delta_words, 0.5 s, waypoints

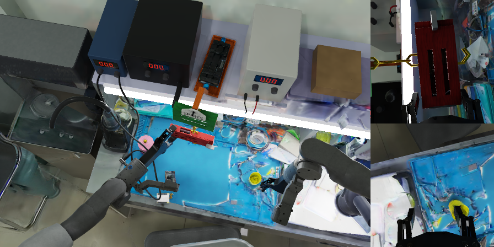R 285 1015 163, -11 98 -15, -93 -5 37, 68. L -37 939 339, 68 0 73, 1 100 -1, 71. Camera 1163, 0 93 37, 100 0 0

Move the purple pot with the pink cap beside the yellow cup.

R down 1 tipaway 0 open 1 L left 20 near 20 tipaway 0 open 1
